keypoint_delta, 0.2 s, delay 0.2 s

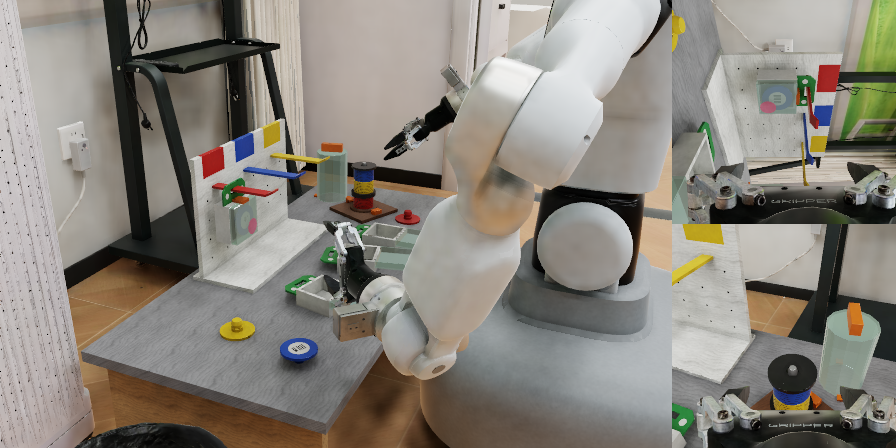R 118 460 1546, -81 58 7, 9 -1 100, 85. L -20 466 1008, -44 0 90, 0 -100 0, 98. Camera 877, 0 38 92, 100 0 0

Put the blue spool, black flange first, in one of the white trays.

R464525503498498505497498496 L500500500500495500500504500
